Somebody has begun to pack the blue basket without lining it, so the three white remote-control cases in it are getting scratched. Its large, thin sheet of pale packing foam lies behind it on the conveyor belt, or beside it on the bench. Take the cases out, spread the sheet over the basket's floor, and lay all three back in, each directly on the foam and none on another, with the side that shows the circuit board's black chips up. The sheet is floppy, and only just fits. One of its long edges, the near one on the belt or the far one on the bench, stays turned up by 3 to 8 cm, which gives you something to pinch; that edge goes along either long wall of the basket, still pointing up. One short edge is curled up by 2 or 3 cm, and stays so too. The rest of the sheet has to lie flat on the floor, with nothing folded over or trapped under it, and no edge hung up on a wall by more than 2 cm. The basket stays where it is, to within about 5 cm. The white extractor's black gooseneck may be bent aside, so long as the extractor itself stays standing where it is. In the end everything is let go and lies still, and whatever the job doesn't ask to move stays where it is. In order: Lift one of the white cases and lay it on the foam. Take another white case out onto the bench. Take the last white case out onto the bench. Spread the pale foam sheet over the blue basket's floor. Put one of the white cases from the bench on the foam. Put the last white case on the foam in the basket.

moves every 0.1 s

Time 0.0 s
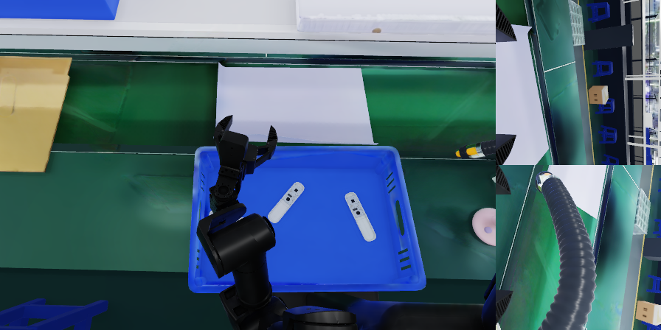C570 R668657309480558579597499526094e701654203 L503656340527525593596501472095e508686222

R488499497497500499500 L498505493497501506500
R477499494494500498500 L497509487495503511500
R463502490490499496500 L496515478491506518490
R452501487487499496500e532429523 L494521472488508524490
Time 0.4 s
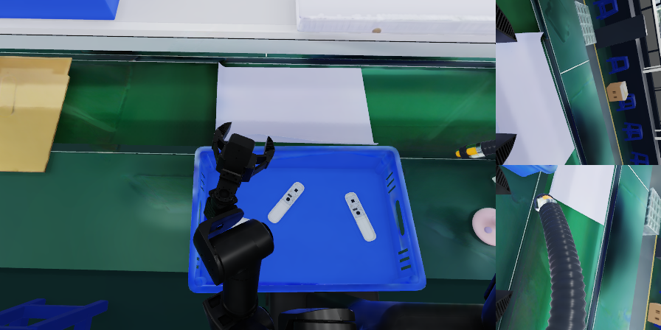C570 R656655307482566573597499525094e709638207 L501661334525539588592517466091e496682216

R444504483485498495500e526420539 L493523468486511526484
R443505483485498494500 L494526466485512526488
R444510483485497494495 L491525466486513525486
R448513484486497494495 L493525465485516524490
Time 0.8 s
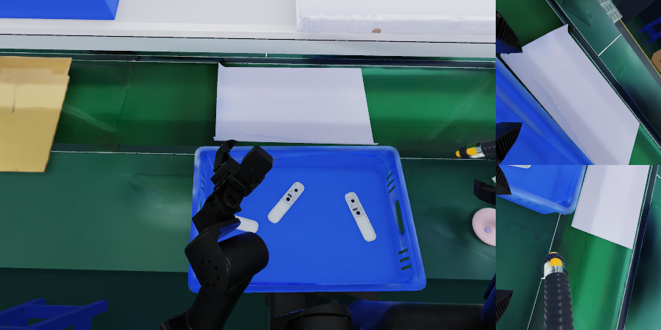C570 R632657301485581557596499527093e712603228 L498671320522565573573539444074e474666205

R450520483486498494489 L491525466484517523487
R449524484485498494491 L491524466484518522490
R450530484485498494483 L490525466484519521488
R452534488486498495487 L490527466483519519492
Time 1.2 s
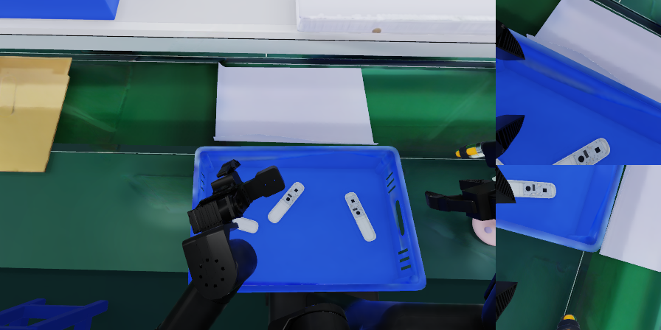C570 R611668295491592538596498529079e693578255 L495680306515585551540542418061e461648199

R453539487485498496481 L490528468483520517494
R454539488486498496486 L491529469483521516500
R458543489486498496485e448528550 L490530470482522514500
R462547490485499496491e455542544 L491530470481523512500
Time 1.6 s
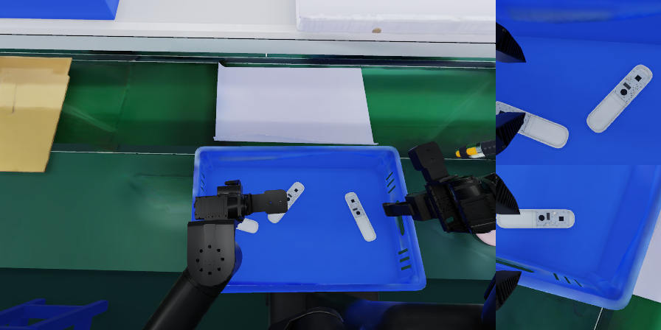C570 R593684290496598517595498532060e670582277 L492692293507597524502524403057e456636199

R470550491485500496494 L491528473482522510500
R475549493487499497500 L492527474483521508500
R485541496491500498500e483545517 L493525482488514505500
R493533497494500498500e496545511 L495524489492508503500
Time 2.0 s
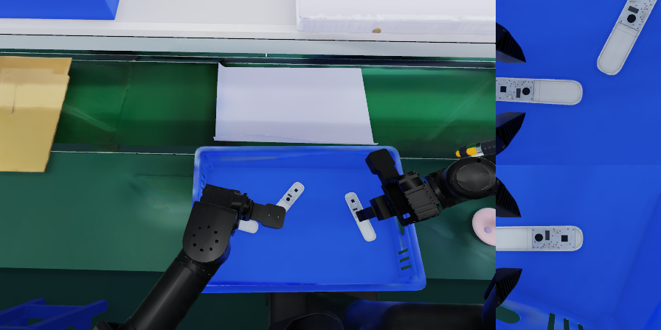C570 R584702288500600502594499533056e658597287 L489703284501600503476503403057e453630204

R496517497497500500500 L498514494496504502500
R498504499 L499505498
hold
hold
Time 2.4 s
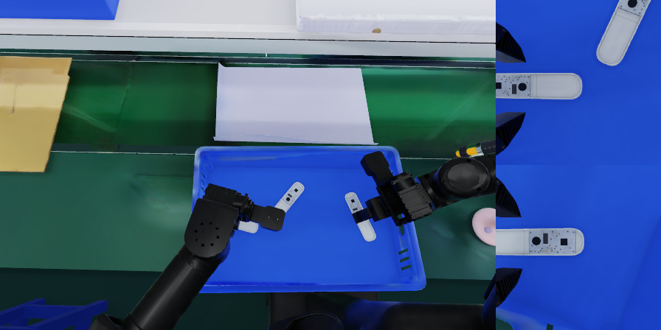C570 R584705287500600500594500533056e658603288 L489705283500600500474500404057e453629206

hold
R499512500 L499513500
R498524501 L498524501500499500500
R499527499e500530502 L498527498
R500523499e503532500 L498524498
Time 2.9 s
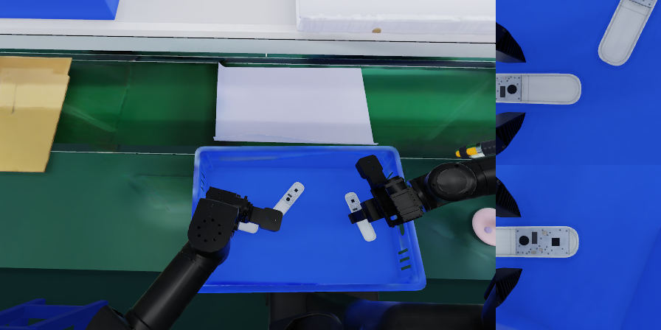C570 R583713288500600501594499533056e657609289 L488713284500600501474501403057e452629208

R499513497498501500468 L499514498499499500467
R499504499499500500468 L499504499499499500467
R499500501500500500476 L500500500500500500475
R500500499500500500490 L500501500500500500490
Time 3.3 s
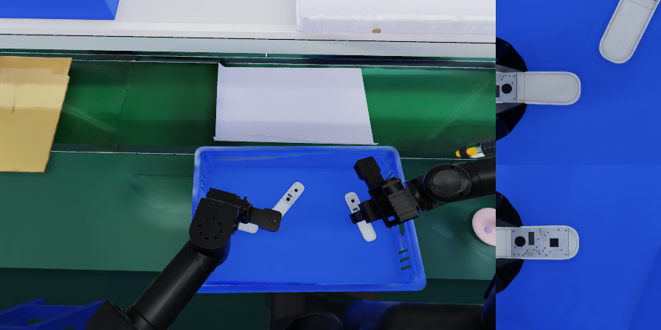C570 R583715288500600500594500533033e658612289 L488715284500600500475500403033e452629209

R500500499500500500491 L500501500500500500491
R500500499500500500491 L500501500500500500491
L500501500500500500491
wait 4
R500487500500497500490 L500486499
R500473500500495500490 L500471499
R499462503500484500490 L501450503
R499459503500473500490e500480499 L501436504501499499490
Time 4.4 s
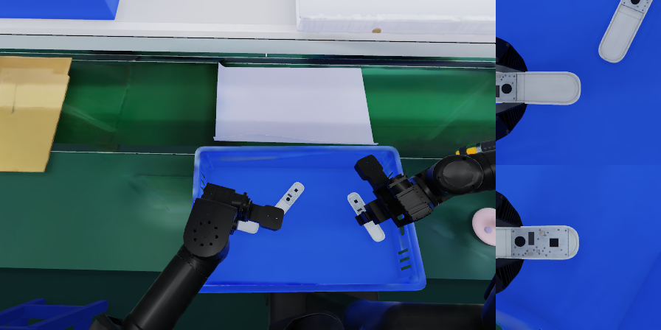C570 R584704286501600499587500550033e658606288 L488701282500600498475498403033e453630206

R498456506501470501490e497480499 L494438508502498499490
R498456505501469502490 L487445511503498500490
R501456505501468501490 L470464518502498500490e497489504
R504458503501468500490 L456480524e495485508
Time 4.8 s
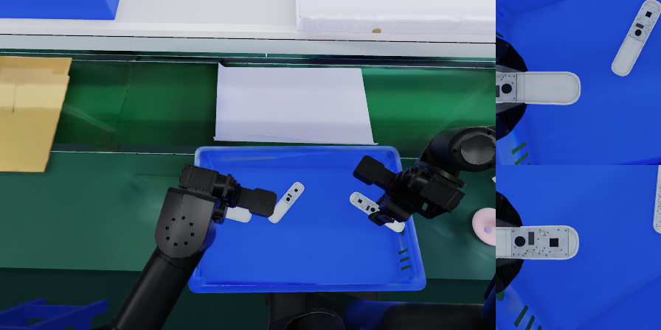C570 R585687286501600499554500584033e656598288 L480683288501600500477500403033e453629207

R514464501501468501490 L442493527500497501490
R523469498501468501490 L435500530500497501490
R525477495500473501490 L433501531500497500490
R521482493499477501490 L433501531500497500490
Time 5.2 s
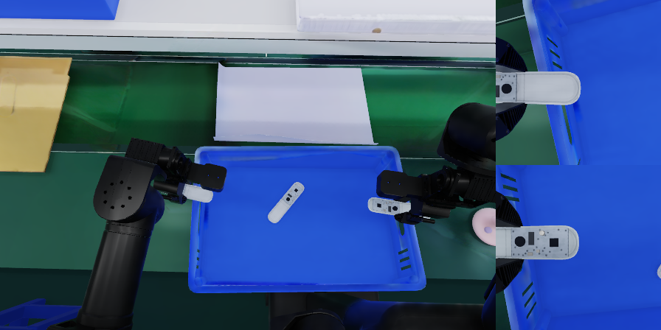C570 R594676286501600500513500599033e659596286 L454682301500600500479500402033e451623215

R518487494499482501490e514480491 L443510526500497500490
R514486497501485500490 L453519520500497500490
R514486498501486500490 L471539510
R515488497501487500490 L484554504499497500490
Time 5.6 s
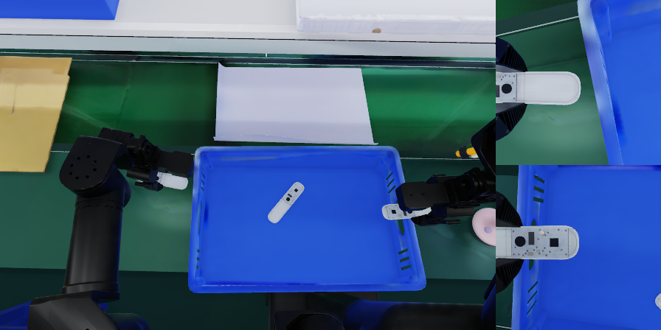C570 R600672284500600499491501600033e666590283 L438693309500600502482502402033e451617227

R516489496501487500490 L494562497498498500490
R515490495500486500490 L498563495497498500490
R517489495501485500490 L500549494
R519489493500483499490e531469469 L498534493
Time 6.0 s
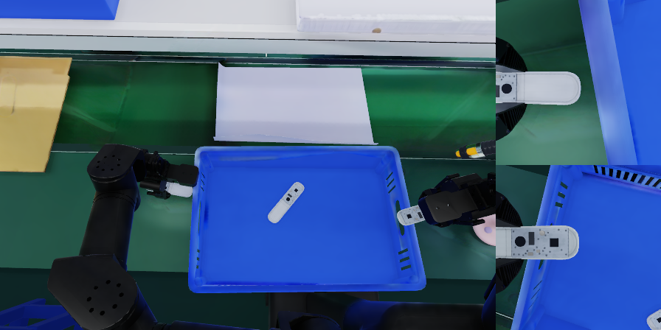C570 R606667283499600499469500595033e677588276 L437715309500600501484501401033e452617235

R525486493500479499490e538463456 L498516497499500500515
R532483496501477498490 L500505498499500500515
R534484494501476498490 L500500500500500500512
R533484493500475499490 L501500500500500500505
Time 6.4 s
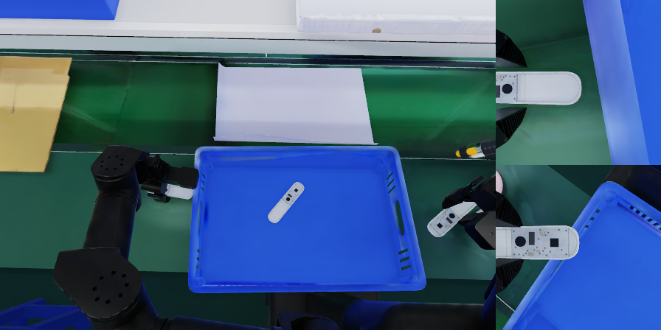C570 R617660281500600500437500577033e693580258 L437717308500600500484500401046e453617236

R526487494500481500490
R518490497500488500490
R508495498500494500490
R502498501
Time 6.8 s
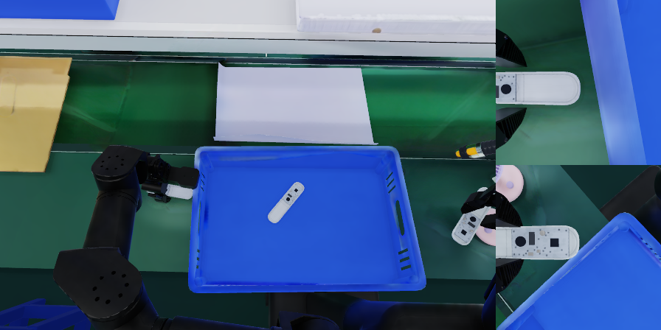C570 R623657279500600500425500566033e702585248 L437718309500600500484500401047e452617236

hold
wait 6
L501487500
L502474500501499499500
L509457504503493496500
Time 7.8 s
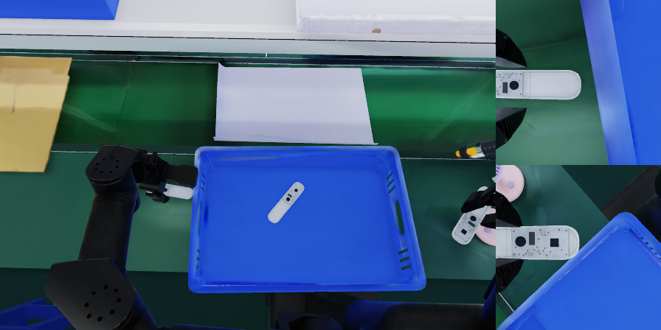C570 R623657279500600500425500566033e702584248 L438710307501600499486499401047e452617232

L515447505503489495500
L522442508504488493500
L525442507504488493500
L535457507504488493500
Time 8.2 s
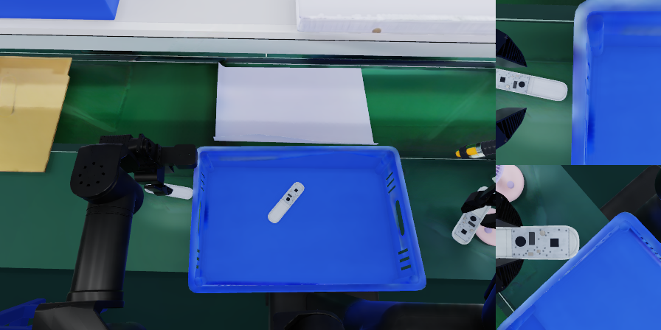C570 R623657279500600500425500566033e702584248 L446689308510600503506502400047e451619222

L546470507503488492500
L557485504501488492505
L562494505501488493505
L565499501500489495505
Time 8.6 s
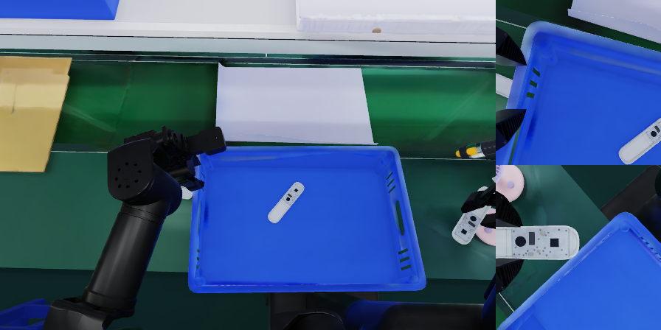C570 R623657279500600500425500566033e702584248 L469683310519598508527502404050e451620221

L565500498498489496500
L563500495497489498500
L558500492497489501500
L547499491497491503500
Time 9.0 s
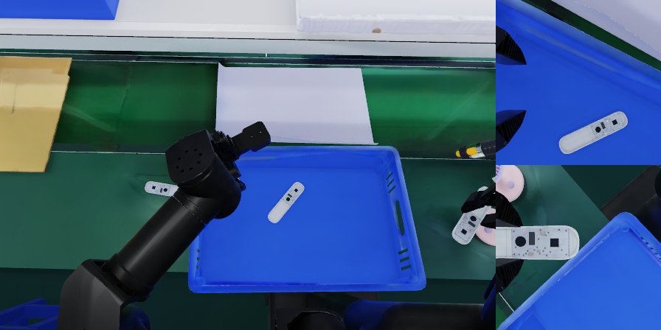C570 R623657279500600500425500566033e702584248 L494684308520598508545498410052e451614230

L537499491497493504500
L529499493498494504500
L525499494498495504500
L522502495498494503500
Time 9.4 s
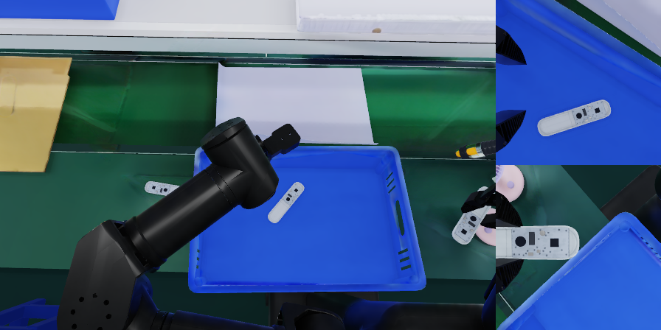C570 R623657279500600500425500566033e702584248 L506684304514599506554497416052e455605242

L521504496498494503500e512481526
L521508496497494503500e514481526
L519509497498493504500
L521517495497491504500
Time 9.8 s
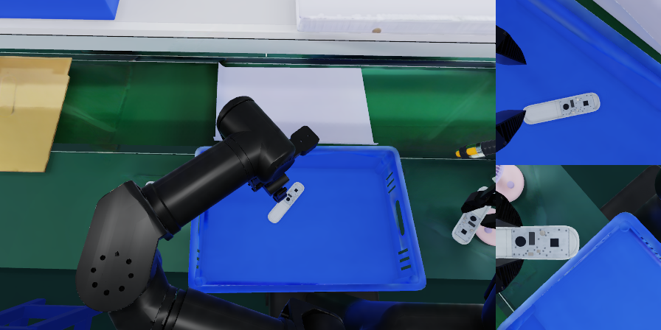C570 R623657279500600500425500566033e702584248 L515687302509599505562498422052e461599253

L523524493497491504500
L525534491496489506500
L528540490496488506500e528494536
L519537491497491505500e522499528
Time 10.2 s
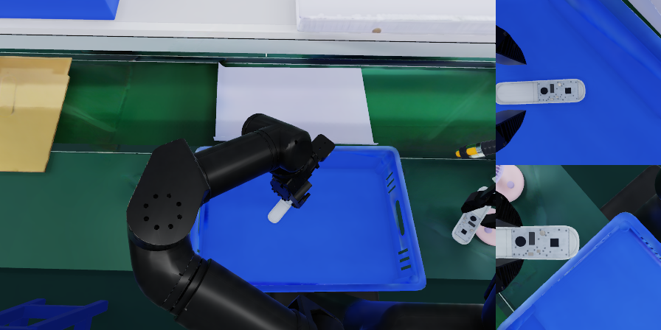C570 R623657279500600500425500566033e702584248 L527700299502600502574500433052e469597265

L508531493497495504500
L504517496498498502500
L501506498
hold
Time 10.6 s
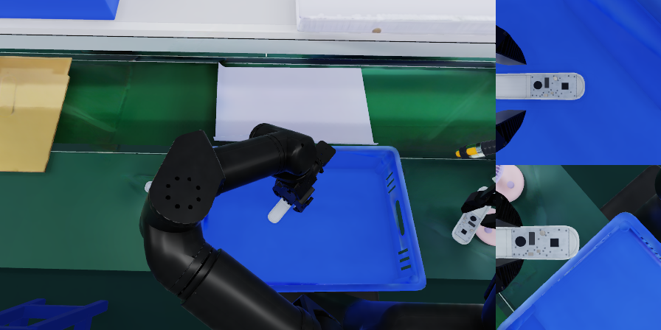C570 R623657279500600500425500566033e702584248 L528706298499600500576500435052e472599269

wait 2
L500511500500499500500
L500522500500498500500
L499525498
L500523498
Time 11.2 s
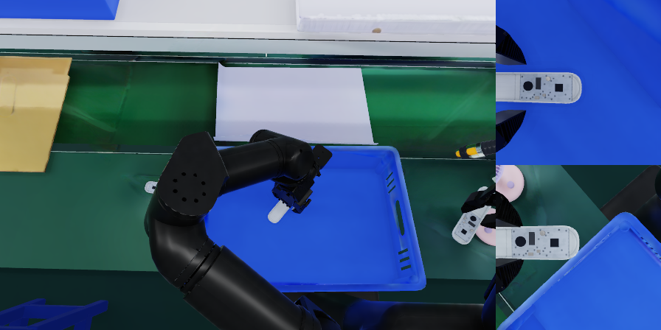C570 R623657279500600500425500566033e702584248 L528714298500600501577501436052e473602271

L500513499499499500472
L500504499499499500472
L500500500500500500478
L499500500500500500491
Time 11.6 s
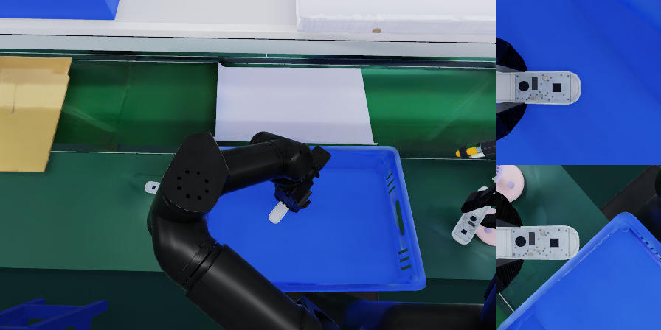C570 R623657279500600500425500566033e702584248 L528715298500600500577500437033e473603271

L499499500500500500491
L499500500500500500491
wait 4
L498487499500501499490
L496473499501502499490
L488459502503507497490
L479452503503512494490
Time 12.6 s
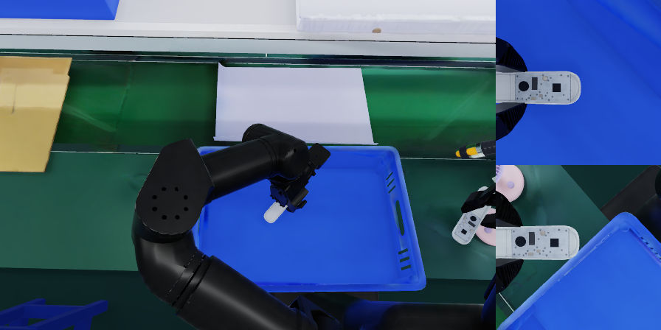C570 R623657279500600500425500566034e702584248 L524704297503600500572498430033e468600264

L475451504504512493490
L475452504505512494490
L476463503505510495490
L478474503505509496490
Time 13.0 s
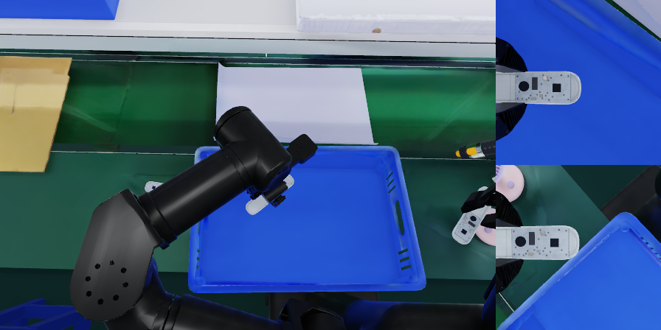C570 R623657279500600500425500566034e702584248 L513687298511599504559496419033e457601247

L480484500503507496490e486510467
L482489499503506497490e488513469
L482494499503506498490
L483496498502505497490
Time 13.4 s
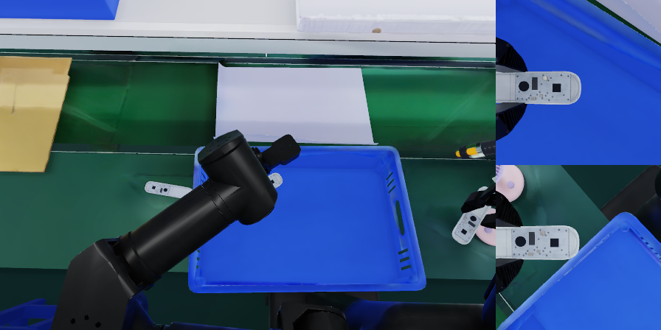C570 R623657279500600500425500566034e702584248 L504683298516599506551497414033e452609234

L483499497502505497490
L482500498502505498490
L480501496501506497490
L475502495501506497490
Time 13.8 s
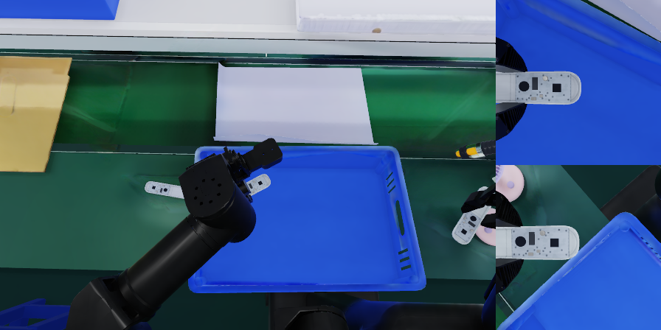C570 R623657279500600500425500566034e702584248 L495682298520598508543498410033e451622221

L462503492502507499490
L451501491503510500490
L443501487502510501490
L439500485501510503490
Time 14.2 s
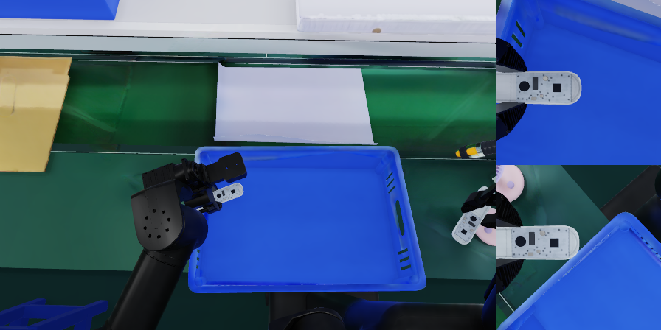C570 R623657279500600500425500566034e702584248 L475682293520598507527502404033e453630205

L438500482501510505490
L437500480501510506490
L439501479500510506490
L440502480499510506490
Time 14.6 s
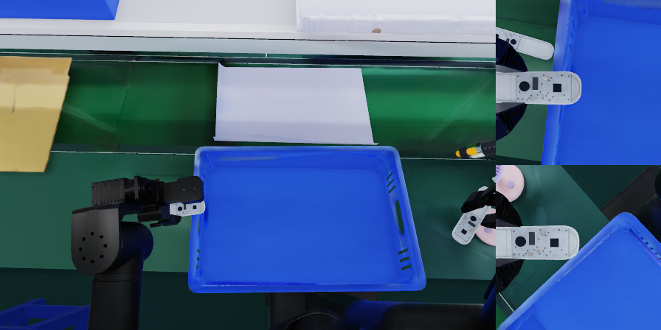C570 R623657279500600500425500566034e702584248 L450683285513599505510504401033e455631198

L453513484499510506490e497486497
L465524488499509506490e497485500
L481542491497511506490
L492555496498511505490
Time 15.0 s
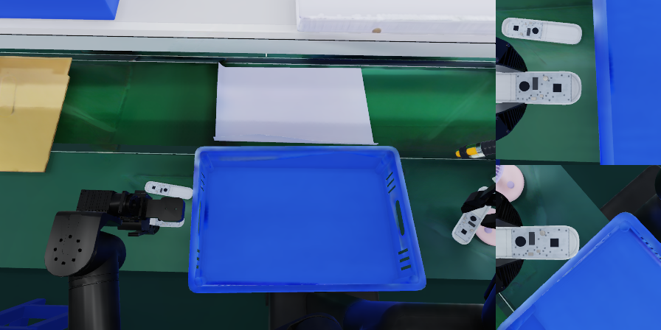C570 R623657279500600500425500566034e702584248 L437696282504600504494504400033e454627198

L500558496497510504490
L500555496497509504490
L501540498498506502490
L501528497
